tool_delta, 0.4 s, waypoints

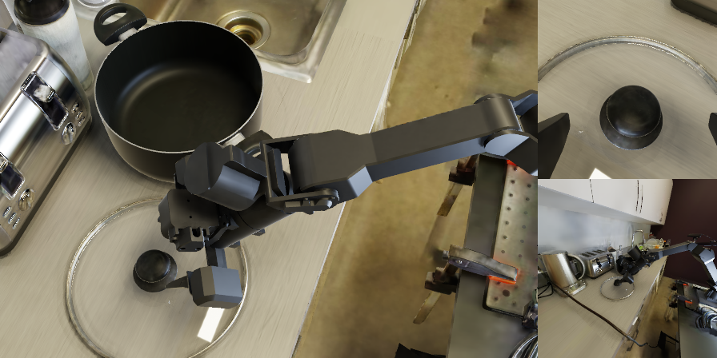R -125 738 327, -73 68 -8, -18 -8 98, 86. Camera 830, 0 86 51, 100 0 0

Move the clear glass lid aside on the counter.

R492496541500500500483
